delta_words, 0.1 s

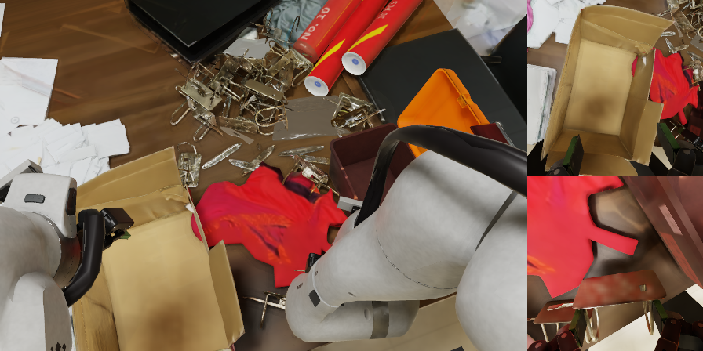R 150 950 267, -2 100 9, 98 3 -17, 77. L -236 668 221, 4 95 32, 74 -24 63, 88. Camera 1049, 0 89 46, 100 0 0

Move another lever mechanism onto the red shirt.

R right 6 down 28 near 18 ccw 1 tipleft 2 close 24 L right 0 tipaway 0 close 1
